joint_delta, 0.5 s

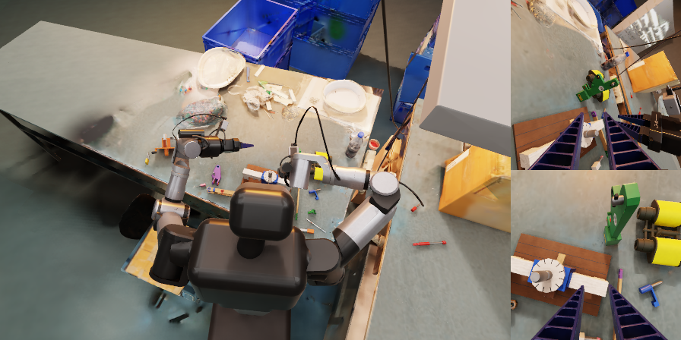R joints -95 -68 81 -124 -67 71 -9, 424 -146 145, 51 4 -86, 8 -100 0, 33. L joints -42 29 3 -93 78 74 75, 507 43 219, 42 -83 -37, -36 -53 77, 28. Camera -172 -22 1221, 49 3 -87, 8 -100 1

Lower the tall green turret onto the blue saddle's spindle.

R534489478619457439318499 L500500500500500500500501
